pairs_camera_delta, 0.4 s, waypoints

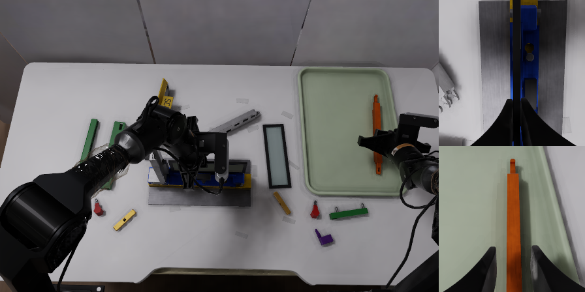R 422 -32 959, 8 -39 92, 99 11 -4, 26. L -41 39 860, 26 36 90, -2 93 -36, 5. Camera 929, 1 -37 -93

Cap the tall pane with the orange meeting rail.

R: position x=+0 y=+0 z=+0 grip=-1 | L: position x=-1 y=-2 z=-9 rotation rx=-0.6 ry=-0.1 rz=+0.5 grip=-5
